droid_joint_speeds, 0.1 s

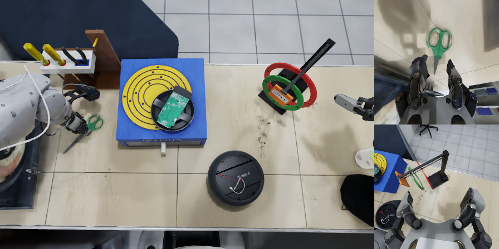R joints -59 -24 103 -121 -15 13 79, 457 -348 296, 79 22 -58, 27 -96 0, 121. L joints -48 -60 86 -86 -37 -22 -41, 426 386 37, -3 2 -100, -53 -85 0, 43. Camera 240 37 753, 28 0 -96, 1 -100 0

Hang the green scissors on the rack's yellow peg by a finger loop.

[0.00, 0.00, 0.00, 0.00, 0.00, 0.00, 0.00, 0.00, 0.18, -0.01, -0.03, 0.07, 0.03, 0.03, 0.10, 0.65]
